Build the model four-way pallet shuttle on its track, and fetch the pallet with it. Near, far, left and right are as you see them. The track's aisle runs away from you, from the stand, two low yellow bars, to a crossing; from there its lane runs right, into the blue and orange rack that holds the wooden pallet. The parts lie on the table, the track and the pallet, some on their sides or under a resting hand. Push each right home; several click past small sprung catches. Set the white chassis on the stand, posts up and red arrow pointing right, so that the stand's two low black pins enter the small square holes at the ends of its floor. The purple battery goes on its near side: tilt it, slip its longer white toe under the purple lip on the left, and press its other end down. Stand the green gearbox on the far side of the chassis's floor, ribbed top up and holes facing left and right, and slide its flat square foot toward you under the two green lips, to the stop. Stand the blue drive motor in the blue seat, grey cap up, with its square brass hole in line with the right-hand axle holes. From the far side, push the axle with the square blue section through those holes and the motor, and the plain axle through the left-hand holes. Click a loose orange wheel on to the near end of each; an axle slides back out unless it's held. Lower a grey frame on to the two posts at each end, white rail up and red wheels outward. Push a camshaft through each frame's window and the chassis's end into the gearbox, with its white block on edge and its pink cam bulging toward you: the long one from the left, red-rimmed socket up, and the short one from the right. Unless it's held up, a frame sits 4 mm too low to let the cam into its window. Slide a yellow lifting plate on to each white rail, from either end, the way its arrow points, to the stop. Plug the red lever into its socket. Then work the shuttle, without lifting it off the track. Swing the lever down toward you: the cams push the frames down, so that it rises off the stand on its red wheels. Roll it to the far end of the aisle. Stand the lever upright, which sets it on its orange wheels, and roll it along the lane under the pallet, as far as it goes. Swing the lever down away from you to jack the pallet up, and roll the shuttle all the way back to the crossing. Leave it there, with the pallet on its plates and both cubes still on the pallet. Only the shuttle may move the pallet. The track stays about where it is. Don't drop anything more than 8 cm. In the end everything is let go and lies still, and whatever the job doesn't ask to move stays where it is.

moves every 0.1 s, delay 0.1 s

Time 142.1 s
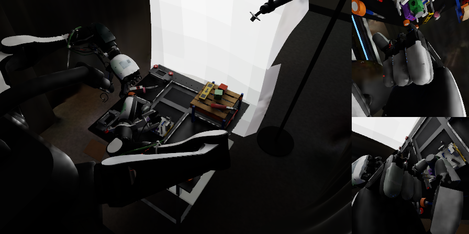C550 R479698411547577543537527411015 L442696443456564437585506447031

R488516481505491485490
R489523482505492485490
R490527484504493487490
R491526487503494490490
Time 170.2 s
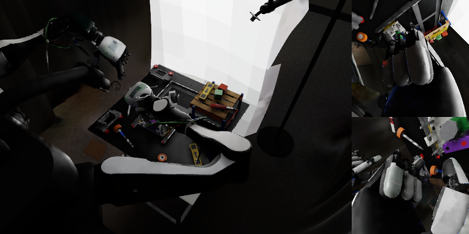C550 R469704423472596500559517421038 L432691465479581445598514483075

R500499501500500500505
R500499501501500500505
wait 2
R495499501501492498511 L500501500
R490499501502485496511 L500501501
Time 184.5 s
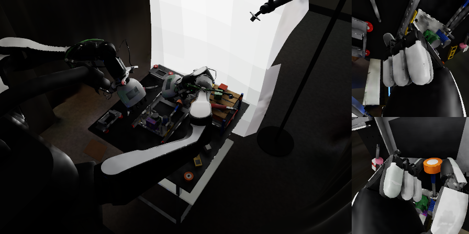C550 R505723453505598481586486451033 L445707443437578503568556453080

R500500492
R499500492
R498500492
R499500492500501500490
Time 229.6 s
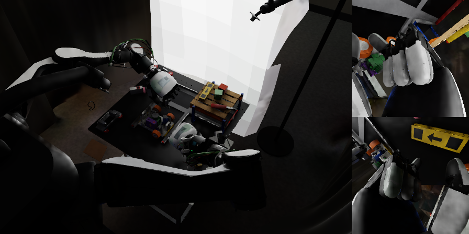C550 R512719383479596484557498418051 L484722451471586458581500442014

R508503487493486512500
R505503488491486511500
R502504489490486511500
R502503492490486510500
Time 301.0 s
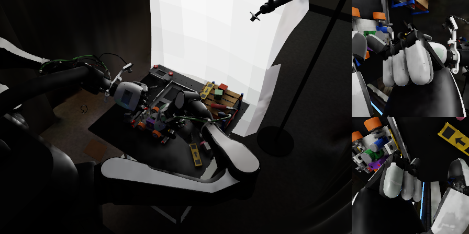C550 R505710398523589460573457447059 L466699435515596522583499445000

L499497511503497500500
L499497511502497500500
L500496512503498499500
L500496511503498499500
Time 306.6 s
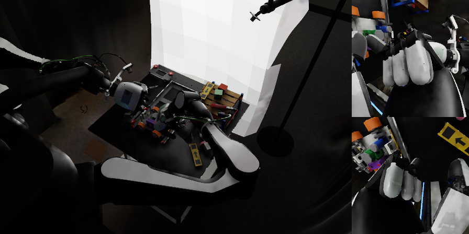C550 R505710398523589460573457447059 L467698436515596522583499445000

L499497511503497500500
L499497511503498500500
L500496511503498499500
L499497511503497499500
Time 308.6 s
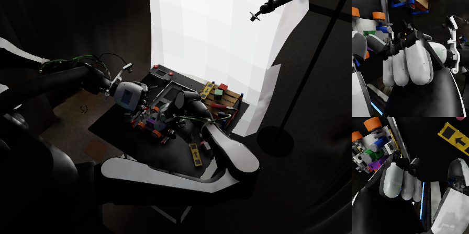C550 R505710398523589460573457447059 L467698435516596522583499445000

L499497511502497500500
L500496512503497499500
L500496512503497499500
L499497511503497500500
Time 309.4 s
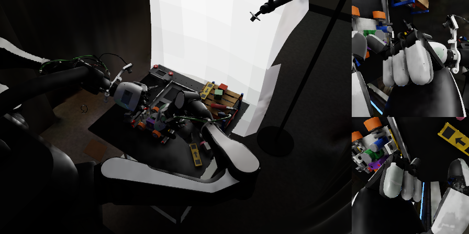C550 R505710398523589460573457447059 L466699435515597522583500445000

L499497511503497499500
L499497511502497500500
L499497511503497500500
L500496512504498499500
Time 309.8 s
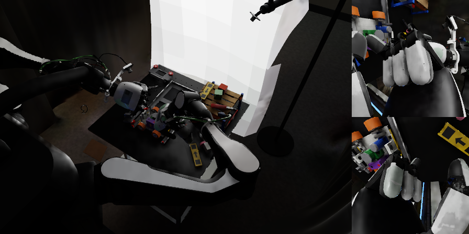C550 R505710398523589460573457447059 L466699436514597521584500445000

L499497512503498499500
L499497511502497499500
L499497511503497500500
L499497511503497500500
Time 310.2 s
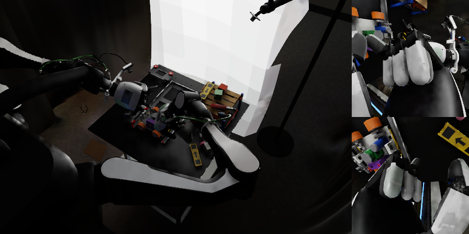C550 R505710398523589460573457447059 L466699435515597521583499445000

L500496512503497499500
L499497511503497499500
L499497511503498500500
L499497511503497500500
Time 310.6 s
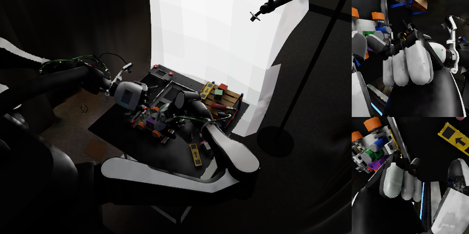C550 R505710398523589460573457447059 L466699436515597521584499445000

L500496512503498499500
L499497512503497499500
L499497511503497499500
L499497511502497500500
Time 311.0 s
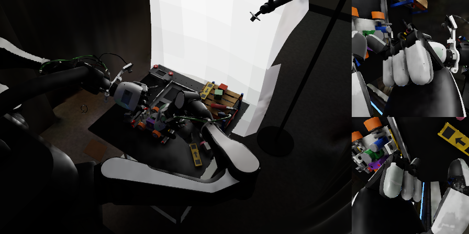C550 R505710398523589460573457447059 L467698436516596522584499445000

L499497511503497500500
L500496512504498499500
L499497511503497499500
L499497511502497499500
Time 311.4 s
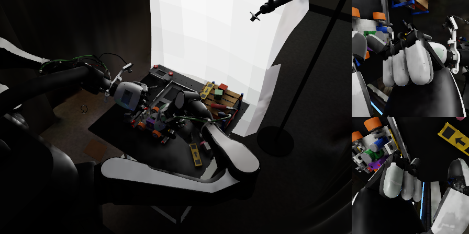C550 R505710398523589460573457447059 L467698436515596522584499445000

L499497511502497500500
L499497511503498500500
L500496512504498499500
L499497511503497499500
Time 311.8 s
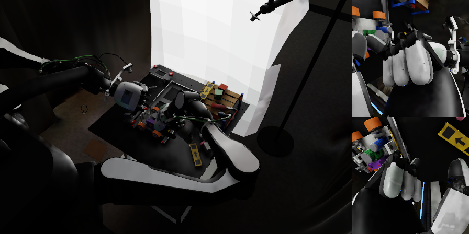C550 R505710398523589460573457447059 L466699436515596522583500445000

L499497511502497500500
L499497511503497500500
L500496512504498499500
L499497511503498499500
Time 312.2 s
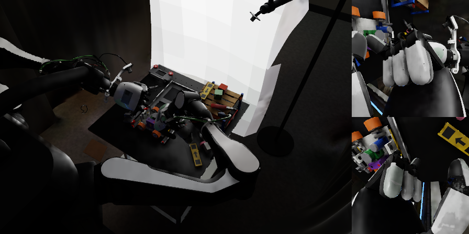C550 R505710398523589460573457447059 L466699436515596522584500445000

L499497511502497499500
L499497511502497500500
L499497511503497500500
L500496512504498499500
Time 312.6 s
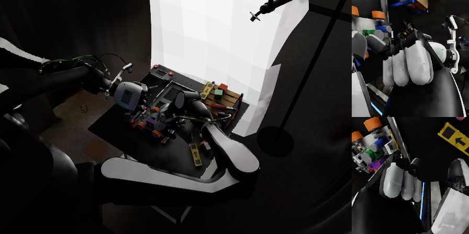C550 R505710398523589460573457447059 L466699435515597521584499445000

L499497511503497499500
L499497511503497500500
L499497511503497500500
L500496512503498499500
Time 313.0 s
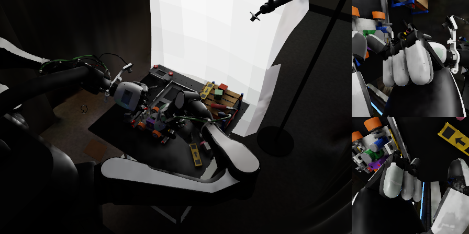C550 R505710398523589460573457447059 L466699436514597522584500445000

L500496511503497499500
L500497511503497499500
R495496503504504505500 L503495519497498501514
R490492507509509509500 L506493528492499503511
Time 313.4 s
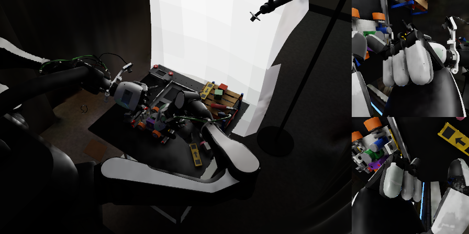C550 R504710399521590461573459445059 L466700434513598515584498445000

R488490509511511511504 L511487541493500502523
R488490509511512511500 L513487544491500502521
R487492510510512512507 L514487543490500501529
R486494511510512512506 L515488540489500501524
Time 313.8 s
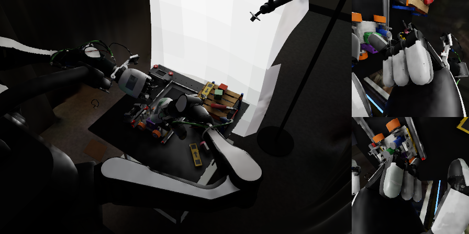C550 R498706403501597474569480430059 L470696446507600498582493444020

R485495511509513511509 L515488539488500502520
R484496512509514511508 L516488540488501502514
R484497513508514511511 L517489539488500502510
R483498514507514511510 L517490538488500502507
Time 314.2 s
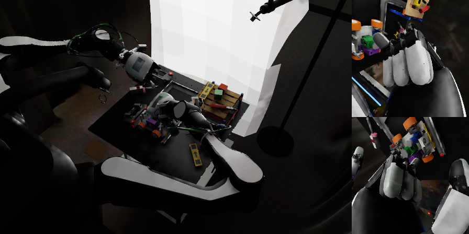C550 R492704409483598488556500417064 L473694457500597477581487443034

R482500515507514510513 L513492526494499500506
R480502516506514510511 L509494515499498499505
R479503517505514509513 L504496507501499499505
R478504517503515509511 L503496508502498498505
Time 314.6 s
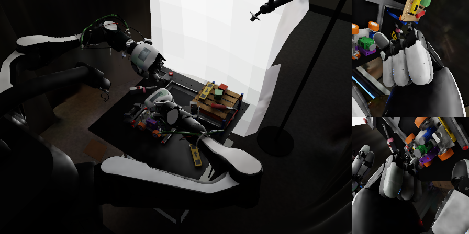C550 R487703416471596503540515410073 L476693460498595470580484443036

R473505514499519513513 L502496511502497498505
R470506514499518513511 L501496510502497499500
R469506515500516510512 L501496511502497499500
R470506517499516508510 L502496510502497498500
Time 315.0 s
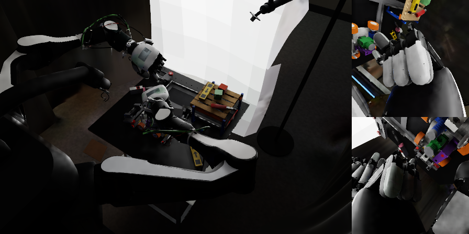C550 R479705422459590514512520403082 L476693461497595470580484443036

R469507517497516507508 L502496510502497498500
R468508518496516506506 L501497510502497498500
R468508519495516503505 L501496510502496498500
R467509518494516502500 L501496510502496499500
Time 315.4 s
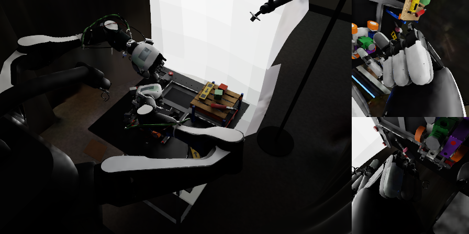C550 R471708428458588520486515402086 L477692461498595470580484442036

R466509517493516500500 L501496510502497499500
R469509515493514498500 L501497510502497498500
R475506510495508499500 L501496510502497498500
R479505508495507499500 L501496510502497498500
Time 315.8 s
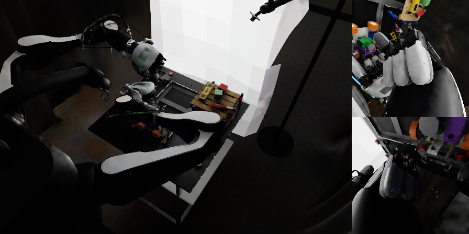C550 R463711434463591520467507406086 L477692461498595470580484443036

R485505507495508497500 L501496510502497499500
R486505508495509497500 L500497510502497499500
R486504505497505498500 L501497510502497498500
R488503504497504498500 L501497510502497498500
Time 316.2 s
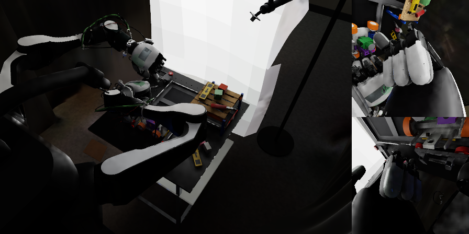C550 R459713437468593518457503410086 L477692461498595470580484443036

R491503504497505498500 L501496510502497498500
R491504505496506498500 L501496510502497499500
R491504505496506498500 L501496510502497499500
R490504504497506498500 L500497508502497499500
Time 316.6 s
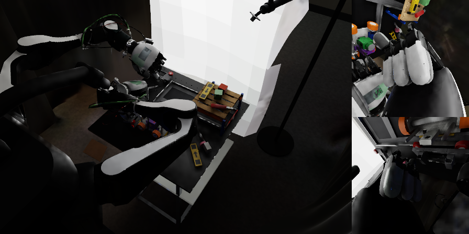C550 R457714438472595516450500413086 L477692461498596470581484443036

R492502502498503498500 L500498507502498499500
R494500501 L500498507
R497500500 L500498506
L501498506
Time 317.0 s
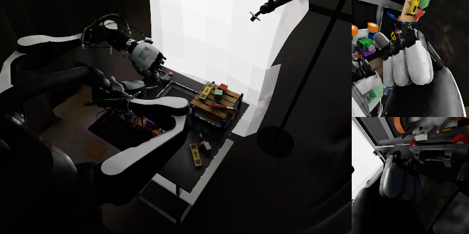C550 R455715439474595515448499415086 L477692462498596471581484444036

L501498506
L500498506
L500498506
L500498506
L501498506
L501498506
L500498505
L500498504
L500499504
L500499505
L500499504
L500499504
L500499504
L500499504
L500499504
L500499504
L500498504
L500499503
L500499502
hold
L500499502
R500502502500501500496
R499504504
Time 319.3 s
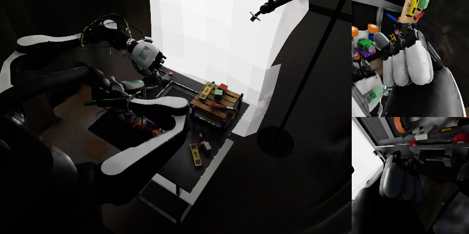C550 R456715439474595515447500415086 L477692463499596472581484444036

R499504504
R498505504
R498506504499501500500
R498504503
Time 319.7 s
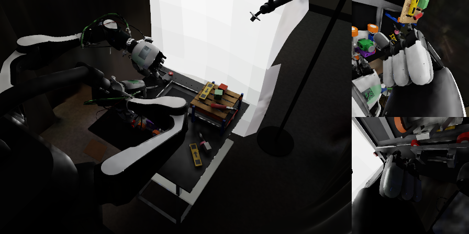C550 R456716441475596516446500416086 L477692463499596472581484444036

R497505503
R497507502
R497506501
R497506501
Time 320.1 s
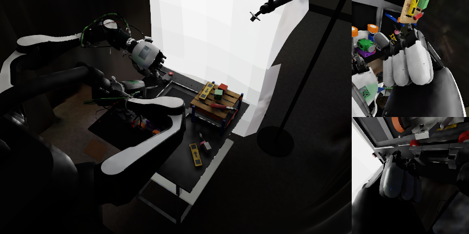C550 R456718441475596515446499416086 L477692463499596472581484444036

R497506502
R498506501
R498507500
R498507500
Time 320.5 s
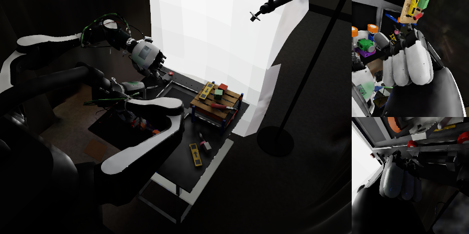C550 R455720442475596515446499416086 L477692463499596472581484444036

R498506500
R499503500
hold
hold
